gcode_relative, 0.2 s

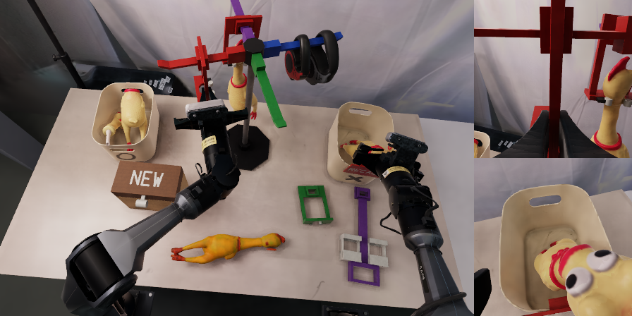R 423 -355 252, 78 -15 -61, -24 -97 -7, 99. L 469 104 381, 96 27 0, 27 -96 0, 8. Camera 53 10 902, 44 2 -90, 9 -100 2

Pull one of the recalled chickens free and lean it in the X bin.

T1 G91 G1 X-4.3 Y3.0 Z-2.8 A-0.1 B1.2 C0.6 S99.4
T2 G91 G1 X1.2 Y-3.3 Z0.0 A0.0 B0.0 C0.0 S0.0
